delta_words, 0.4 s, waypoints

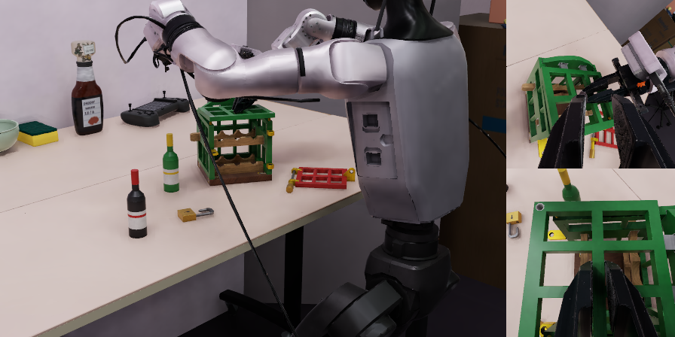R -30 323 1315, -67 70 -24, -26 8 96, 10. L -85 228 1260, 34 42 84, 82 -56 -5, 19. Camera 466, 0 32 95, 100 0 0

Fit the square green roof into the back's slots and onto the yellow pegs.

R left 3 down 2 away 11 tipaway 0 close 10 L right 0 tipaway 0 close 1
